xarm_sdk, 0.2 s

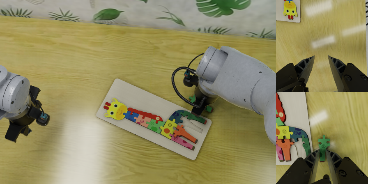R 465 -122 22, -1 1 -100, 92 -39 -1, 15. L 327 337 122, 0 0 -100, -97 23 0, 37. Camera 100 27 1084, 34 4 -94, 11 -99 0
right.set_servo_cartesian([465.2, -121.7, 22.1, -179.4, -0.2, 67.0])
right.set_gripper_position(165)
left.set_servo_cartesian([327.3, 337.2, 122.1, 179.9, -0.1, -103.2])
left.set_gripper_position(401)

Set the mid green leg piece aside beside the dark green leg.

right.set_servo_cartesian([466.4, -122.1, 16.4, -179.6, -0.2, 67.1])
right.set_gripper_position(0)
left.set_servo_cartesian([327.2, 337.2, 122.0, 179.9, -0.1, -103.3])
left.set_gripper_position(398)
